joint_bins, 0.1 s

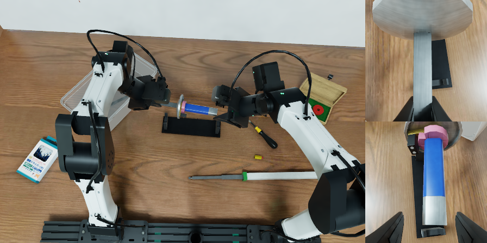R joints 16 96 73 -42 -38 -60, 345 -49 188, 17 69 -71, 98 -15 10, 45. L joints -3 115 94 -67 36 99, 383 137 153, 1 -59 -81, -98 15 -13, 14. Camera -23 57 933, 41 0 -91, 4 -100 2

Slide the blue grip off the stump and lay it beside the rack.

129 129 127 131 128 130 126 128 128 128 128 128 128 0
